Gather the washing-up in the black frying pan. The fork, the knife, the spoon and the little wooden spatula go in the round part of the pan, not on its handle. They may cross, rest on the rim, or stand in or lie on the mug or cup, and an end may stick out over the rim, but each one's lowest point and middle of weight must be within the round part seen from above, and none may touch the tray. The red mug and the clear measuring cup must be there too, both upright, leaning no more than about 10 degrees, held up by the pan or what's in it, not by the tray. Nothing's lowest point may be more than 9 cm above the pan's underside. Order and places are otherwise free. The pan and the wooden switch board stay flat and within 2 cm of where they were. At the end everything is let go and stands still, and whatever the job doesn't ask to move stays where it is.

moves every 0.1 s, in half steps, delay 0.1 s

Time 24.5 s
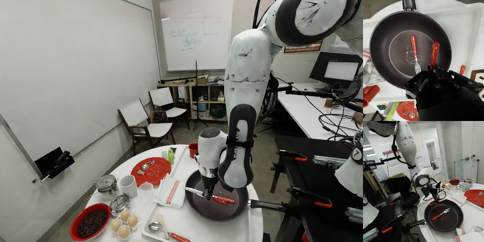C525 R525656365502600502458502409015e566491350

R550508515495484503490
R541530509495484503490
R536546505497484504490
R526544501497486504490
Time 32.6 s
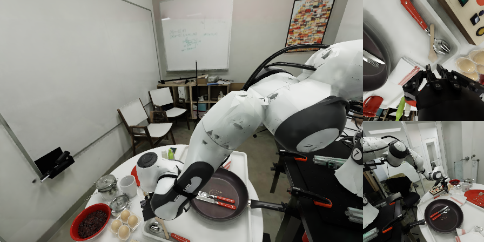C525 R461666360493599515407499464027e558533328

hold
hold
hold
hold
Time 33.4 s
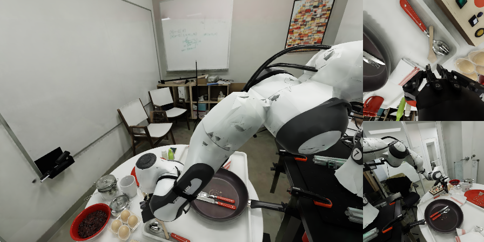C525 R461666359494599515407500464027e558533328

hold
R502504498498500500525
R503510496496498497525
R503516495496496497523
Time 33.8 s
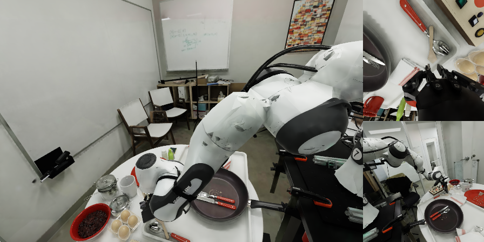C525 R461667359495599515407500464038e558534328

R501514494496496499514
R499516496496496499505
R499516494494494499500
R499518494494494501500
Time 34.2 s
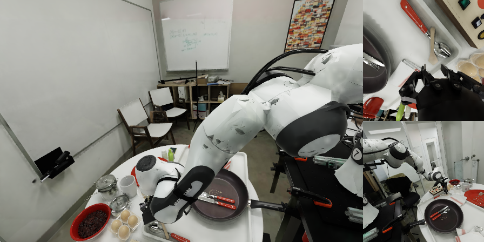C525 R462669359496599515407501464052e558536328

R499516494494494501500
R497516493494494501500
R497518493492494500500
R495518493494494501500
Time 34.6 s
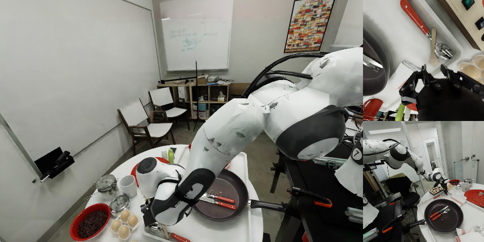C525 R463671358496599514407502463052e558537328

R495518495494494501500
R495518495494494501500e503516527
R495518495494494501500
R496518499494494501500
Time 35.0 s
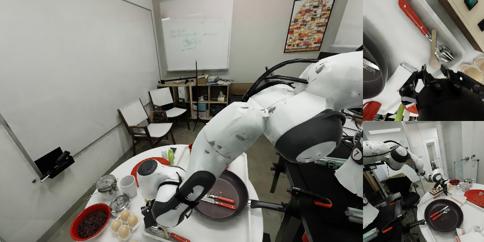C525 R463674357496599513407501463052e559540329

R495516503
R494514501
R494514499
R494514499
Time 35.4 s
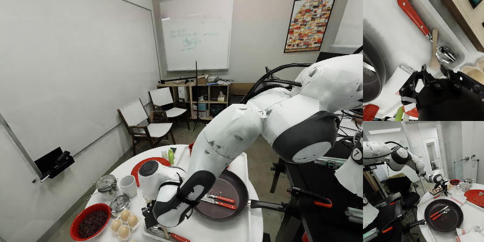C525 R463676358496599512407501463052e559542331

R494514499
R496514501
R500500500500500500500
hold
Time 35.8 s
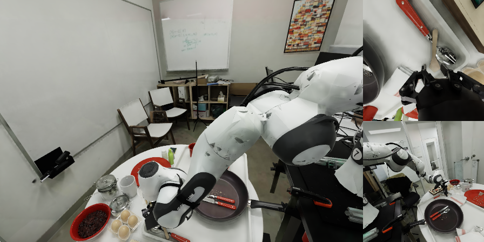C525 R462677357496599512407501462052e559544331

hold
hold
R502500500500500500460
R502500500500500500460
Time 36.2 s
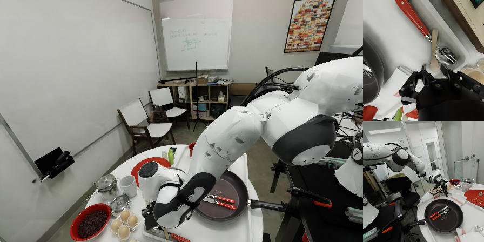C525 R462677357496599512407500462049e559544331

R502500500500500500460
R506504501500500498460
R508504502500500498464
R508504502500500498464
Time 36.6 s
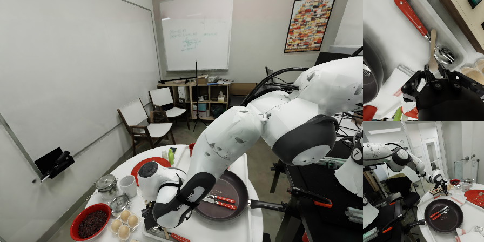C525 R462676357495599512407500462036e559544331

R508504502500500498464
R508504502
R508504502
R508504502
R508504502
R508504502
R508504502
R508504502
R508504502
R508504502
R508504502
R508504502
R508504502
R506458501
R504412501
R515370505
R523338505
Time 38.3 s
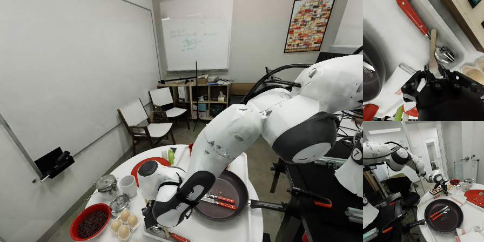C525 R462672359496599513407501463036e559537330

R551356511498482500490
R581388515498464500490
R582428511496466501490
R593458507496464501490
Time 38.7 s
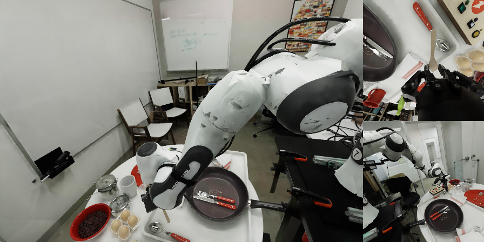C525 R466657363496599514410502457036e557521329

R593472505495460503490
R590474509495458503490
R589472514495458503490
R589468516495456503490
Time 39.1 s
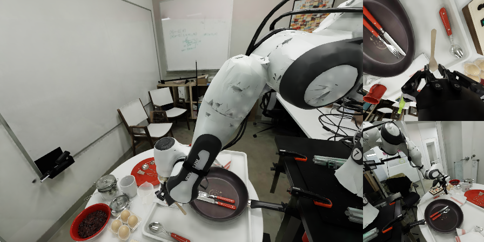C525 R481657368495599513418503442036e558510332

R583464515495456505490
R581462515495454505490
R581462515495454505490
R577462514495454505490
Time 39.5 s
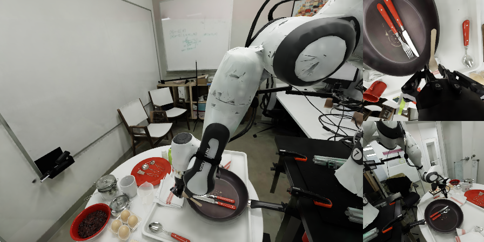C525 R495658373495599510430504429036e560503340

R577466514496454507490
R576468516496452507490
R565470511496456507490
R555490509496460507490
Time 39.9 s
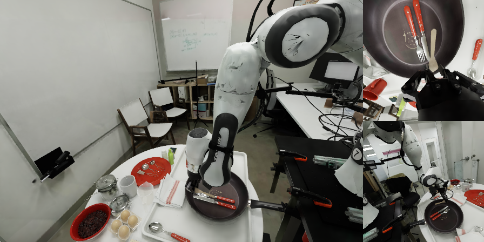C525 R509658378494599508445503417036e563499350

R542508507496464507490
R528516502498468510490
R509528496498476510490
R493534492500482510490
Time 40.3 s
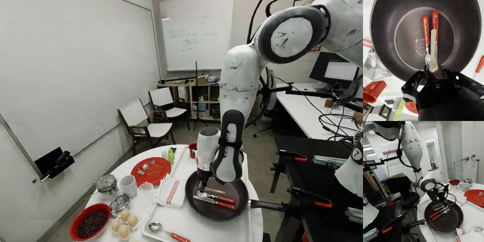C525 R517662381494600506454503411036e564500357

R480532490500486510490
R469528490500488512490
R462522494500490512490
R462516496500490512490
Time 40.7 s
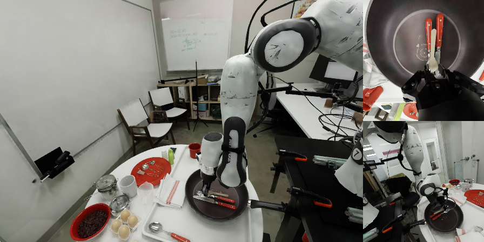C525 R521668380494600506456503410036e563505358

R462514498500490512490
R462510498500490512490
R464510499500490512490
R464510497500492512490
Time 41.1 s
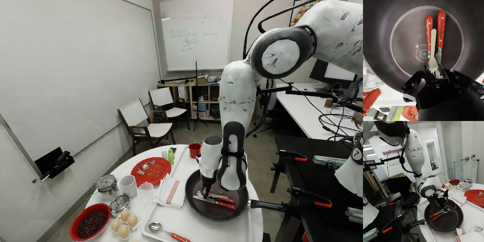C525 R521672380494600506456503410036e563508359

R464504497500492512490
R464498497500492512490
R464494497498492512490
R464490497498492510490
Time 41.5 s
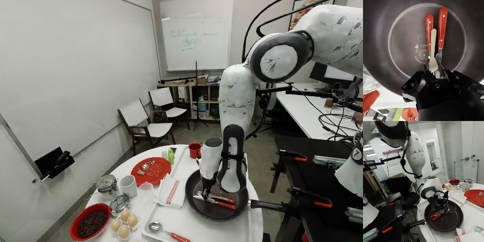C525 R521674380494600506456503410036e562510359

R464490497498492510490
R466490497498490510490
R468490495498490510490
R468490495498490510490
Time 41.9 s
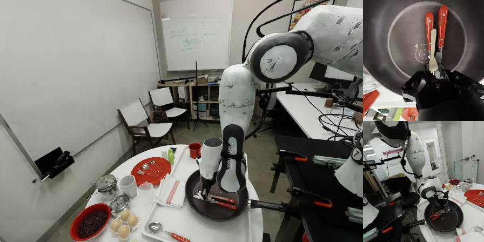C525 R520674380493600506456503410036e563510359

R468490495498492510490
R468490495498492510490
R468490495498492510490
R468490495498492510490
R467490493498492510490
R472492496500492508490
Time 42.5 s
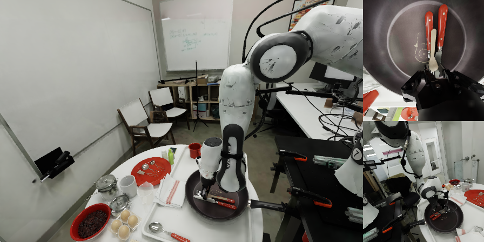C525 R518673380492600505458501409036e563510360

R482494498501494506490
R488496500501496504490
R488496498501496504490
R490496498
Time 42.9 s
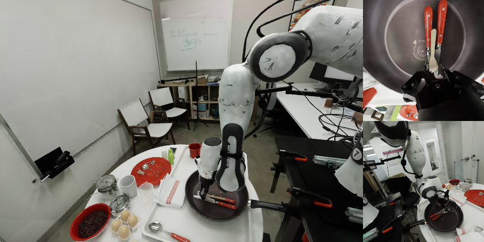C525 R517673380491599505458501409036e563510360

R490496498
R490496498
R490496498
R490496498
R492498498
R494498499
hold
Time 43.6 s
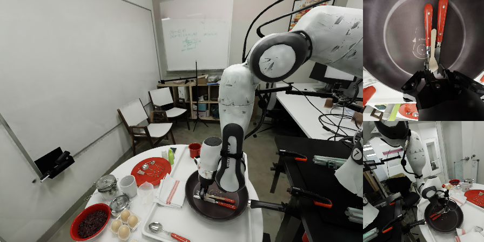C525 R516672380489599506459501409036e563510360

R498500500500500500514
R498500500500500500510
R498500500500500500510
R498500500500500500505
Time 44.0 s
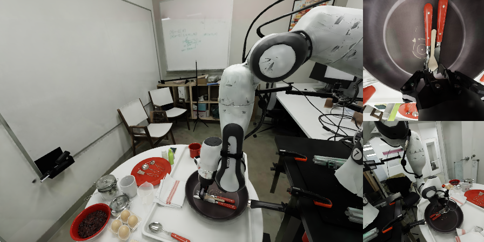C525 R516672380489599506460501409046e563510360

hold
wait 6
R503458495
R506414491
R488390467
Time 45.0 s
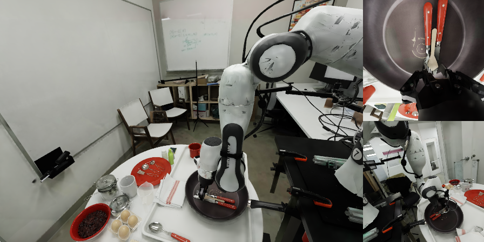C525 R515671380488599506460501408046e563508359

R476374440497500495500
R457400411496502491500
R445430392495506487500
R434458386495508487500
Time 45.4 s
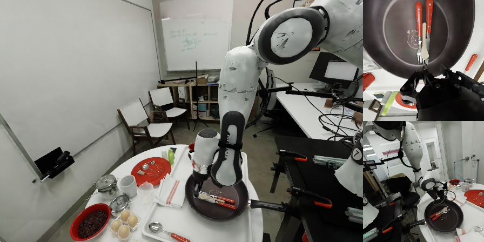C525 R508659373488599504462499407046e564500355

R425480388497510487500
R417492399499510487500
R411498406498510489500
R412518414500510490500
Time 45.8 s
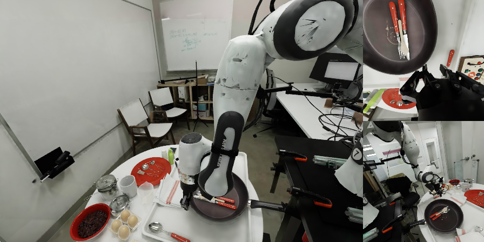C525 R494654352494600501462498407046e562499342

R411538418500510490500
R426560434500512490500
R436574444500510490500
R452572464502510492500
